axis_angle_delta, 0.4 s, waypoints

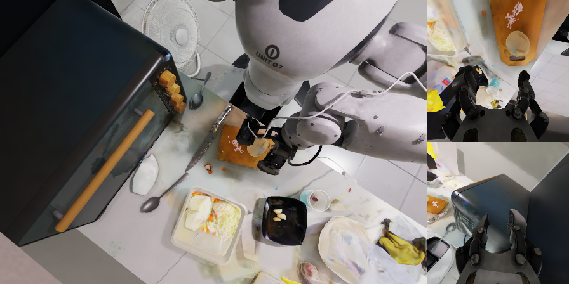R 217 -393 402, 91 39 -13, 41 -80 43, 42. L 291 150 158, 25 -2 -97, -96 -16 -24, 90. Camera 448 53 771, -15 -10 -98, -56 83 0

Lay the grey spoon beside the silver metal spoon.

right position: -7.2 -0.1 -6.0; rotation: 0.61 0.42 0.67 8.9; gripper: 4.0
left position: 0.0 0.0 0.0; rotation: 0.76 0.24 0.60 0.2; gripper: 9.0
